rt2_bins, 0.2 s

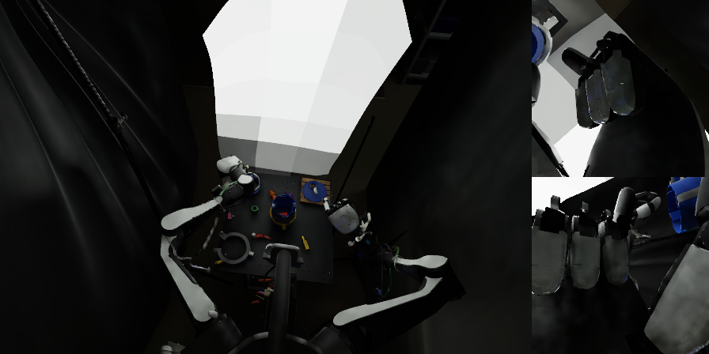R 462 -191 168, 48 53 -70, -31 -65 -70, 64, tips 36 117 70, 40 28 78, 22 74 4, 36 74 -10, 49 73 -28. L 584 214 117, 29 -22 -93, 70 72 5, 24, tips 25 -96 83, 24 -44 85, 23 -73 23, 40 -70 12, 57 -68 2. Camera -108 38 1168, 56 4 -83, 11 -99 3

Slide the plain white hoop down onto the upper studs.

0 128 128 128 128 128 128 65 128 128 128 128 128 128 128 128 128 128 128 128 128 128 128 141 137 125 122 113 85 170 128 128 128 128 128 128 128 128 128 128 128 128 128 128 128
